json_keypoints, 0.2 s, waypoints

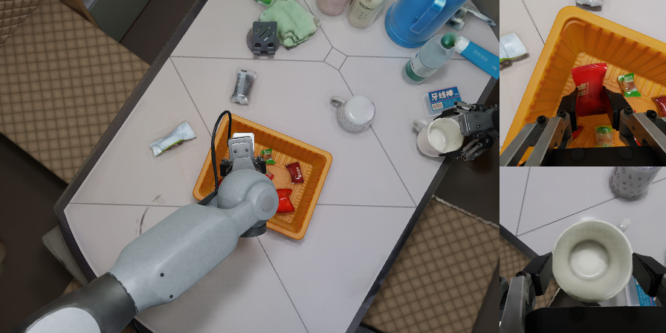R 579 -218 86, -5 46 -89, 99 11 0, 79. L 535 217 56, 34 3 -94, 8 -100 0, 28. Camera 375 223 1110, 13 -2 -99, 0 -100 2
{"right": {"points": [584.9, -273.1, 192.5, 530.0, -222.9, 86.2, 628.2, -212.2, 86.4]}, "left": {"points": [494.1, 213.1, 169.1, 536.7, 192.7, 56.1, 532.7, 240.4, 56.2]}}

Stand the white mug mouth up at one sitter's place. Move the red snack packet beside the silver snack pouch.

{"right": {"points": [585.3, -273.2, 195.4, 533.9, -222.3, 89.0, 626.4, -212.5, 89.7]}, "left": {"points": [490.5, 212.9, 189.6, 533.6, 194.9, 77.1, 530.2, 237.0, 77.0]}}
